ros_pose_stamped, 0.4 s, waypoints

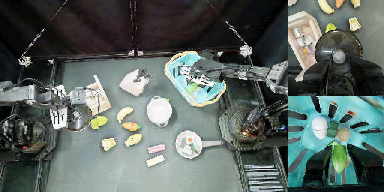R 212 -276 71, 20 -16 -97, -52 -85 4, 30. L 33 238 207, 5 -30 -95, -99 -14 -1, 26. Camera -252 -10 973, 42 -2 -91, -5 -100 0
right_pose: {position: {x: 0.2125, y: -0.2758, z: 0.0711}, orientation: {x: 0.955, y: -0.267, z: 0.119, w: 0.053}}
right_gripper: {position: 0.0298}
left_pose: {position: {x: 0.0331, y: 0.2382, z: 0.2068}, orientation: {x: 0.747, y: -0.647, z: 0.119, w: 0.095}}
left_gripper: {position: 0.0263}

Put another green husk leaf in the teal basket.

right_pose: {position: {x: 0.2146, y: -0.2733, z: 0.0394}, orientation: {x: 0.956, y: -0.262, z: 0.120, w: 0.052}}
right_gripper: {position: 0.0198}
left_pose: {position: {x: 0.0331, y: 0.2382, z: 0.2068}, orientation: {x: 0.748, y: -0.647, z: 0.118, w: 0.095}}
left_gripper: {position: 0.0209}
